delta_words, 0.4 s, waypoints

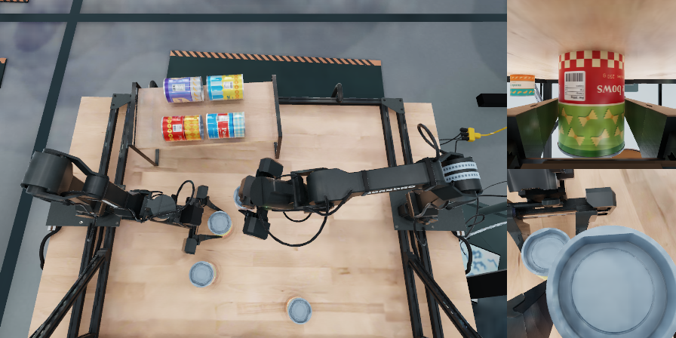R -10 735 174, -62 77 16, 24 -1 97, 61. L -85 852 125, 91 38 -14, 15 0 99, 63. Camera 899, 1 95 33, 100 -1 0

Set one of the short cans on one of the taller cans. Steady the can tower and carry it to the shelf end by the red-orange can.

R left 49 down 2 near 37 ccw 2 tipright 1 close 21 L close 24
